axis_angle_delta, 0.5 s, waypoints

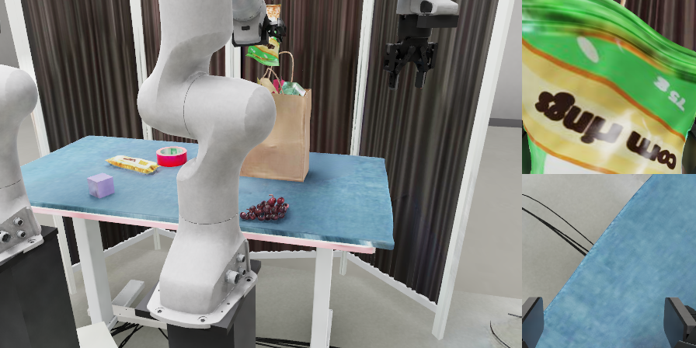R 418 -592 327, 0 1 -100, -65 76 1, 70. L 568 -197 405, 86 -1 -50, -5 99 -10, 80. Camera -652 -537 504, 89 26 -37, 28 -96 0

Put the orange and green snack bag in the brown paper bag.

right position: 0.0 0.0 0.0; gripper: 7.0
left position: 0.6 -4.3 -2.2; rotation: 0.39 -0.68 -0.62 10.6; gripper: 8.0
